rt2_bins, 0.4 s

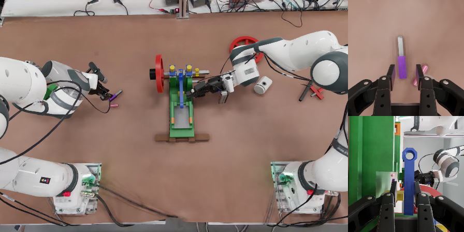R 393 -21 97, -33 94 -4, -2 4 100, 28. L 419 390 70, 15 -33 -93, -79 -61 9, 35. Camera -47 30 1042, 33 2 -94, -1 -100 -3

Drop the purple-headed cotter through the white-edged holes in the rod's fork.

0 106 123 167 127 110 147 139 132 121 126 163 137 132 154
